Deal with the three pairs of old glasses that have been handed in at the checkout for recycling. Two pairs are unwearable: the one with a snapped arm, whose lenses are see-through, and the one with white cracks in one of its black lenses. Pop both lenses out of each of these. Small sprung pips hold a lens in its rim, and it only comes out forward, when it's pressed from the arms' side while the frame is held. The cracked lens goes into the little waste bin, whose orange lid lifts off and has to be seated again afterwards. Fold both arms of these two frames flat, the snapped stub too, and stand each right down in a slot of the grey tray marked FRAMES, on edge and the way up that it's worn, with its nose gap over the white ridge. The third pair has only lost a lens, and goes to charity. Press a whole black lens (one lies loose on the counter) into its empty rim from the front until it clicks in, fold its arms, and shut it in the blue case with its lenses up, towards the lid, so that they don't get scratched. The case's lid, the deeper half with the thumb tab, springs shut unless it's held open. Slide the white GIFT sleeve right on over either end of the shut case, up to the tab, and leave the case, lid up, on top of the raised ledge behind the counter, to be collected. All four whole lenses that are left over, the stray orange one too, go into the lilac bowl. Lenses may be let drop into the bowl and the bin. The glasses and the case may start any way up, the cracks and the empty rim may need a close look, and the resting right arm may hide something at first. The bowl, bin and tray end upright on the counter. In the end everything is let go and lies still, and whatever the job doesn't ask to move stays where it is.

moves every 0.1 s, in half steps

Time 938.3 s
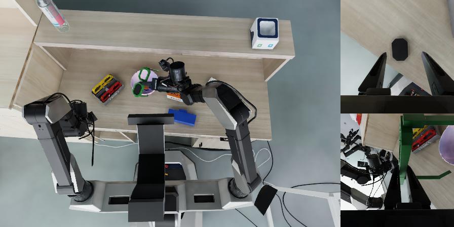C573 R466691342409532526539586533010 L385742317473586543584499554058

L492508495
hold
hold
hold
L500508500
L498512501500498500500
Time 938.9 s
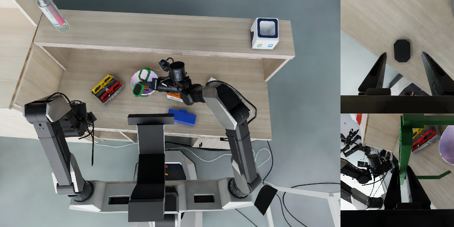C573 R466691342409532526539586533010 L384743317473586543583499556058

L498514501
L498514501498498501500
L498516504501496502500
L498514504
L498514501
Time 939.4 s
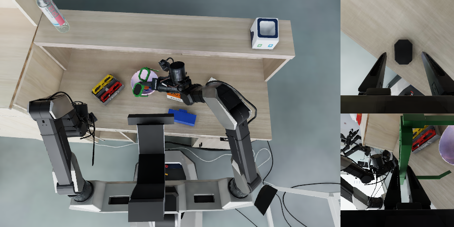C573 R466691342409532526539586533010 L384746317471586542582499558058

L499514503498498501500
L498514504
L499514503
L500516500
L500516500
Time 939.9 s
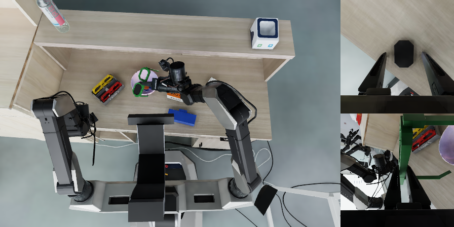C573 R466691342409532526539586533010 L383749318471586541581499558058

L499514503
L499508503
L501504502
L502504499
L500500500
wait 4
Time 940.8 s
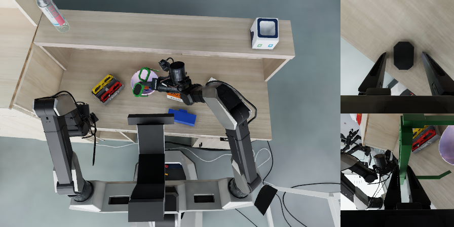C573 R466691342409532526539586533010 L383750318471586542581499558058

L500500500500500500460
L500500500500500500460
L500500500500500500460
L500500500500500500468
L500500500500500500468
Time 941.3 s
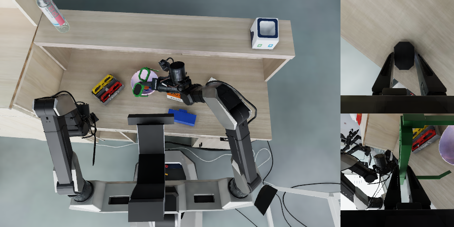C573 R466691342409532526539586533010 L383750318470586542581499558033

L500500500500500500468
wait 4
L500488500
L500474500
L512450504502504499490
L524434508504510500490
L523448509504510500490
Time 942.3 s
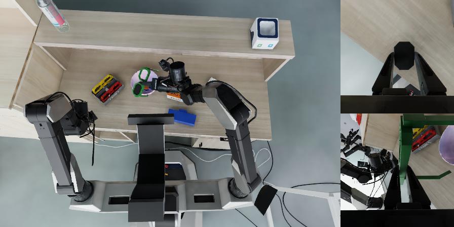C573 R466691342409532526539586533010 L385741319472586543583499556033

R506502491498498501491 L537458510504516500490
R513506482 L553462509503522498490
R515506476497498502491 L566454515505526497490
R512502485 L544470510503518498490
R521506473496500505491 L544470513503518498490
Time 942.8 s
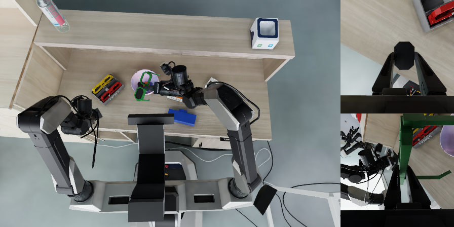C573 R468693337408531523538587532010 L396733321480585548591497542033

R528512454492498510491 L554464511503522498490
R535522440489496509491 L567454516507528496490
R525516461493498504491 L545468514505518497490
R513520461491496508491 L543470511503518498490
R505522449487492513491 L554462511503524498490
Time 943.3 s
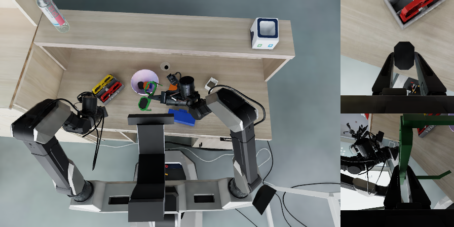C573 R473695326405524518528592526010 L408725323491585552597495524033

R507540436483490511491 L568452514505528497490
R503536456487494506491 L546466513506516498490
R475536476487494506491 L545470511505516497490
R447534484483490511491 L554464511503522498490
R433542481483486514491 L566454515505528497490
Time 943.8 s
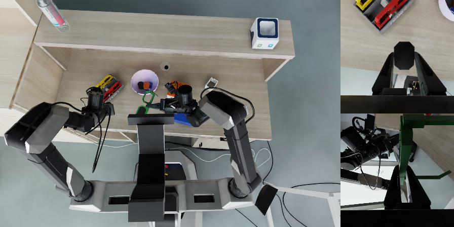C573 R468702318402517510518597515010 L421716325502583555600493506033

R455538486488490508491 L545466511505518497490
R454532499490494504491 L544468510503518498490
R441522512492494505491 L553464509502524499490
R428522513493492507491 L567452516507526496490
R453524504492492503491 L545466511505516497490
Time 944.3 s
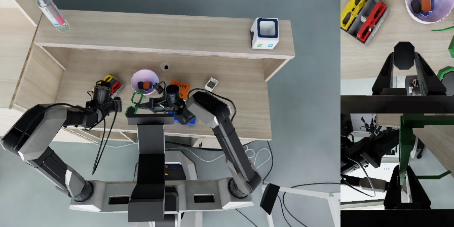C573 R456707320401512503512599509010 L434708328514581556599492488033

R468522499494494502491 L545470507503518498490
R478514502 L548468508503520498490
R476506503498498501491 L551464510505520497490
R481508500497496502491 L541470509503516498490
R486506500 L532478506501512497490
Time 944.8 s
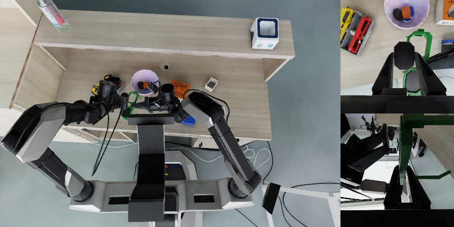C573 R451709322401511501511599507010 L443701330523580555596491473033

R491510496 L527490504502510499490
R495506496 L524500504502510499490
R495502496 L523506502502508499490
R495502496 L519506504502506499490
R497502495 L517502504
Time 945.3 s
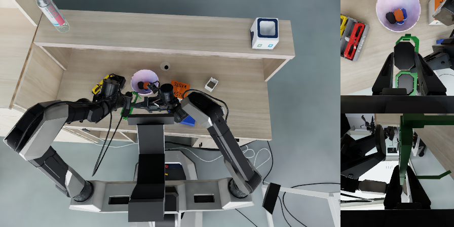C573 R450709322401511501511599506010 L448701331526580554594491467033

R497502495 L511506502
R498502497 L507512500
L504516500
L503512498
L502506499
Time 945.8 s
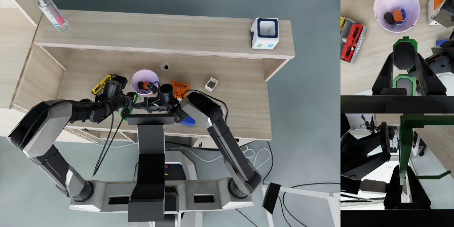C573 R450710321401511500511599506010 L449703331527579555594491467033

hold
hold
L503508501
L504512500497502499490
L503512498
L503512501
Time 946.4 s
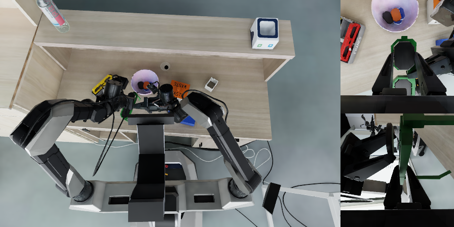C573 R450710321401511500511599506010 L450705331528580554594490466033

L502512503
L501512502
L498506501
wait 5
L498504501498498501490
hold
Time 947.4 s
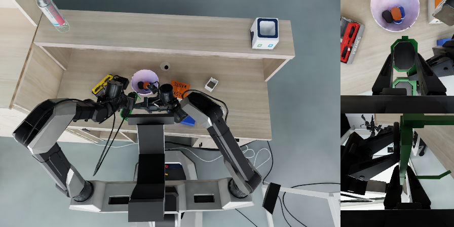C573 R450710321401511500511599506010 L450706332527580553594491466033

hold
hold
hold
L497500502
L496500500500496500490
hold
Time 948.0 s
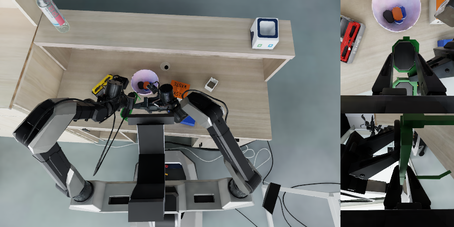C573 R450710321401511500511599506010 L449706332527580553594491467033

hold
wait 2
L500500500500500500514
L500500500500500500509
L500500500500500500506
hold
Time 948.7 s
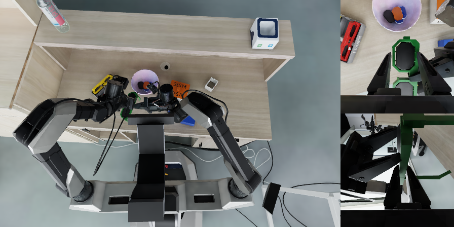C573 R450710321401511500511599506010 L449706332526580553594491468041

hold
hold
L500494500
L499488498
L500484500500500500495
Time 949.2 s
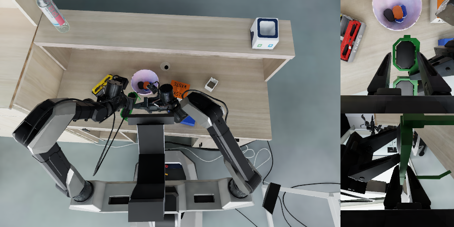C573 R450710321401511500511599506010 L449706331526581553594491468040

L501478502502500499495
L504486502502500499481
L506492501502500499483
L504498500500500500483
L504500500500500500491
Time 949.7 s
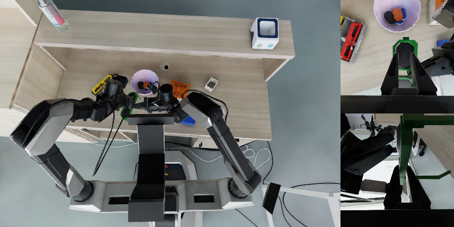C573 R450710321401511500511599506010 L449704332526580554594491468015

L504500500500500500495
L504498500
hold
hold
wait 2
L501506502
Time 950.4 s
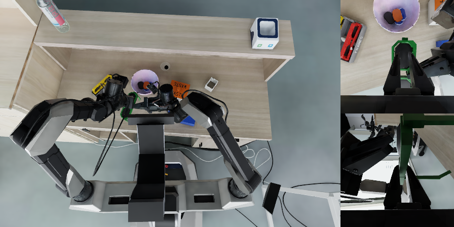C573 R450710321401511500511599506010 L450704332526580554594491468012

L501512502
L500514500
L500514500
L501516502
L500514500
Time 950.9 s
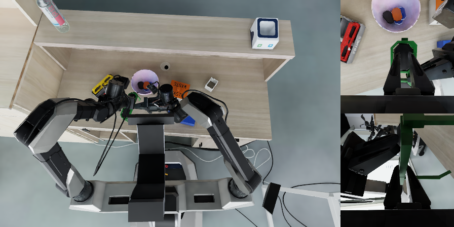C573 R450710321401511500511599506010 L450706332526580554594491468012

L500516500
L500518500
L499516498
L498518497
L497518499
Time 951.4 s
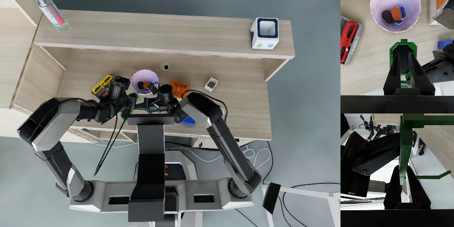C573 R450711321401512500512599505010 L451708332526579555594491468012

R500496500 L497520499
R500496500 L496524498
R498494501 L496526498
R498492501 L497528495
R497490499 L496530493
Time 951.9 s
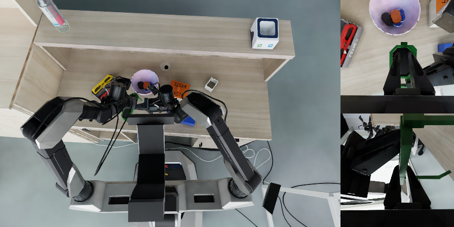C573 R451712321401513500513599504010 L452710334527578556594490468012

R497488499 L495532492494502502500
R496486498 L494534490492502503500
R496486498 L500500500500500500500
R496486498 L500500500
R496486498 L499504498
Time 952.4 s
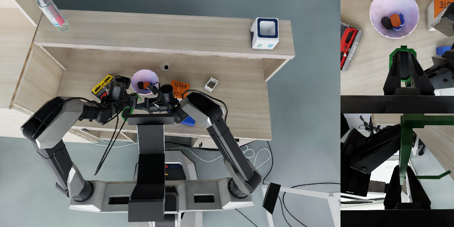C573 R450711321401512500512599504010 L452709335528576558594489468012

R496496498 L498512494
R496498498 L497514492
R497498499 L497514492
R499498498 L497516492
L497516492
L499516491
L497506492
L496494490
R505494497503500501491 L496472493
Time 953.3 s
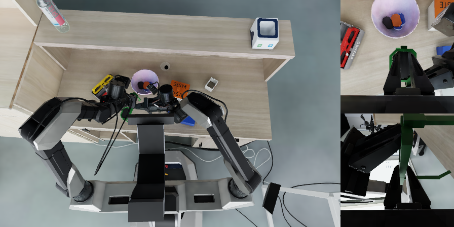C573 R450710321401511500511599506010 L452707335527577557594490468012

R514492496504500500491 L499452498
R546472487519500497491 L509446511488514477500
R575456483533502496491 L520446523476524456500
R580444487540502496491 L511450540473524451495
R572436490548498500491 L498458560473518453500
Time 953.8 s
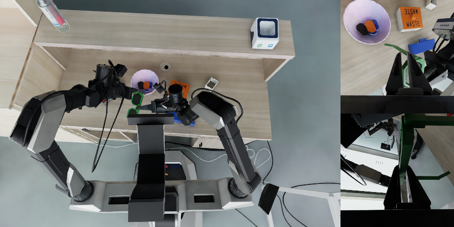C573 R460696316400507499506592538010 L458693337561571535578456455006

R555454505546502497491 L506468553468524449492
R547492518540506491491 L515462550471526447495
R530520533536506489491 L515460550472526449500
R516534540534506490491 L517460549472526449500
R507542541521506489491 L512474542478518462500
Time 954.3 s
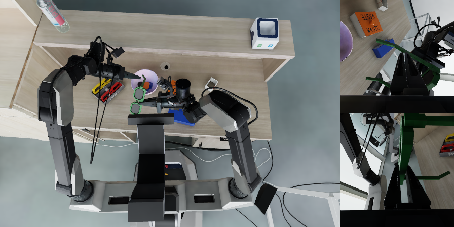C573 R464685318400504500502564576010 L463683346592540499535416458000

R504550536510506489491 L504486533487512475500
R506554525497506488491 L501492516494506487500
R511554517488506489491 L498496511
R514550515485508488491 L496496505
R514548515488508489491 L497496502
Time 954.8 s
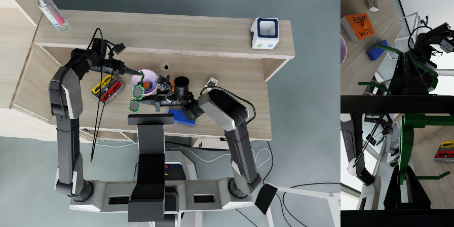C573 R463685320400503500502559581010 L464682348594532493527412461000

R514548515488506489491 L497496502
R514548515487506487491 L497498502
R512540511489506490491
R506522506495504496491
R504510502
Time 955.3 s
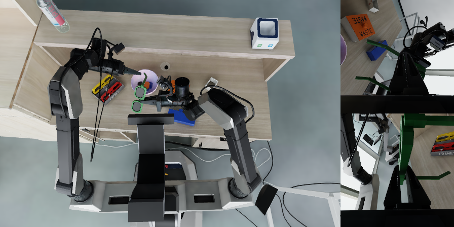C573 R465691322400508502507563578010 L464682349595532493527412461000

R501504502
hold
hold
hold
L519504497497500499500
L536510494496502500500
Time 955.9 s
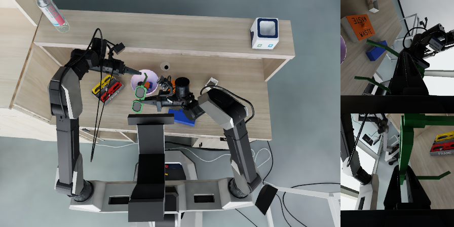C573 R465691322400508503507563577010 L465682349595532493527411462000

L546516483
L545522478
L518538465
L495548456
L481540444
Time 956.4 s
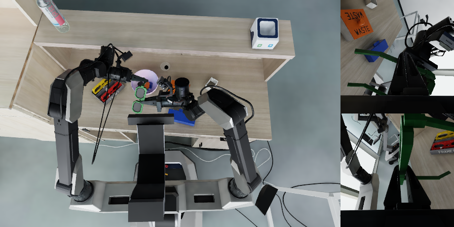C573 R465692322400509502508564577010 L470689342595531492526412461000

L478530436
R501496502 L482512442
R501496502 L487498449
L494492464
L497492473
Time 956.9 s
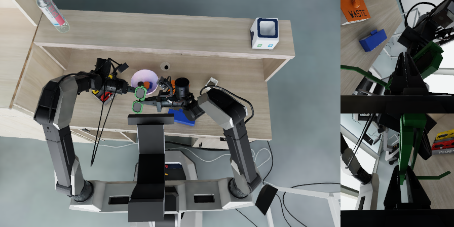C573 R465692322400509502507563577010 L466691331594532492527411462000

L499496484
L501498490
L491500501
L481500507
L467518504
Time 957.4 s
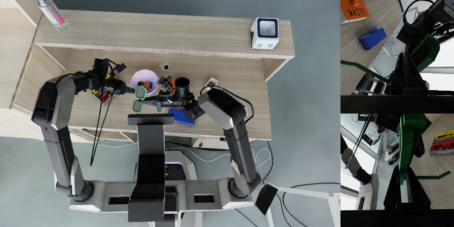C573 R465692322400509503508563577010 L463691331595532492526412461000

L460540500
L466562484
L475570471494498502500
L483560470
L482558471
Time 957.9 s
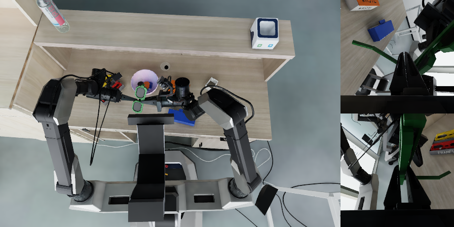C573 R465692322400509503508563577010 L457704326594532492527411462000

L481562470
L482560471
L502548473
L523536476
L536510494
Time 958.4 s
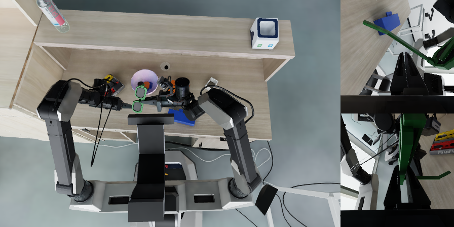C573 R465692322400509503508563577010 L456714321595532493527411463000

L539490513
L532464527
L527444530
L522430517
L519426504506502498500
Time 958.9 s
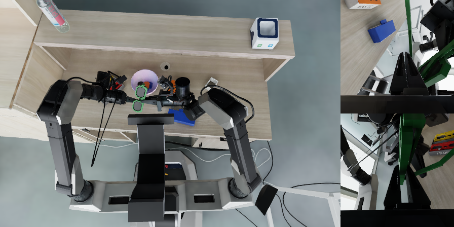C573 R465692322400509504508563577010 L462705326594532492528411464000

L513442491
L510458489
L507476486
L505482485
L506490487
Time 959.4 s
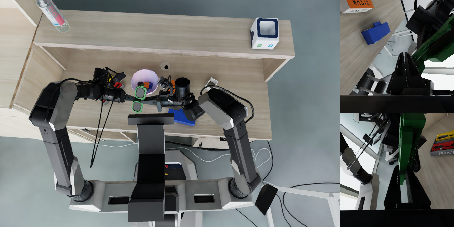C573 R465691322400508502507563577010 L462698325594533493528412462000

R502502503 L506492491
L507494493
L507494493
L509494492
L508494490
L507494493
L507494493
L506496494
L506496494
L506496494
R499502503 L504496495
R499502503 L504498500
L506502501
R509508504499502491491 L484504512
